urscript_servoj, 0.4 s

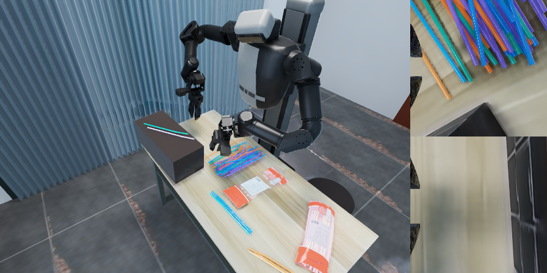R joints -67 -81 95 -133 -132 28 -60, 269 -266 127, 12 0 -99, 1 -100 0, 39. L joints -32 39 -67 -122 150 -40 71, 306 12 87, -2 -35 -93, 87 -47 16, 21. Camera 892 769 997, -43 -63 -65, -83 56 0
servoj([-1.1656, -1.4156, 1.6558, -2.3127, -2.3070, 0.4861, -1.0512]) # right
rq_move(147) # right
servoj([-0.5524, 0.6772, -1.1609, -2.1289, 2.6162, -0.6905, 1.2397]) # left
rq_move(198) # left

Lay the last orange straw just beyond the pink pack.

rq_move(143) # right
servoj([-0.8239, 0.4871, -1.5566, -2.0418, 2.5725, -0.5304, 1.2697]) # left
rq_move(196) # left
